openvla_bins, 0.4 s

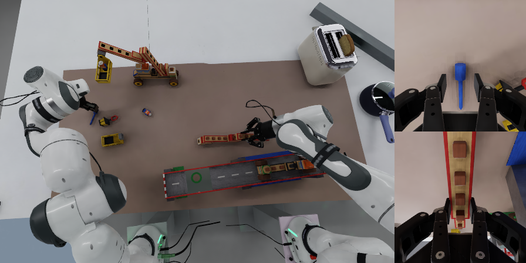R 220 22 857, -60 22 76, 5 97 -24, 31. L -542 -113 936, 0 22 97, 96 26 -6, 43. Camera 934, 1 -23 -97

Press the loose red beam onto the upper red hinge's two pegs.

128 128 128 128 129 128 1 128 128 129 128 128 128 128
